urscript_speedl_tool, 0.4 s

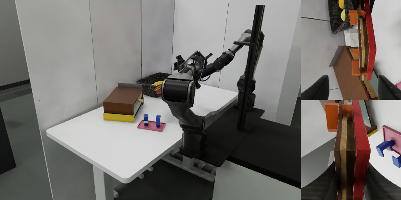R 172 434 1298, -91 41 -8, 40 81 -42, 26. L 136 342 1137, -22 52 83, 34 84 -43, 49. Camera 636, 0 38 92, 100 -1 0

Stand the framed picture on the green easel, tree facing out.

speedl(in_tool([0.001, 0.000, 0.001, 0.01, 0.00, 0.00]), a=5) # right
rq_move(255) # right
speedl(in_tool([0.000, 0.000, 0.000, 0.00, 0.00, 0.00]), a=5) # left
rq_move(126) # left
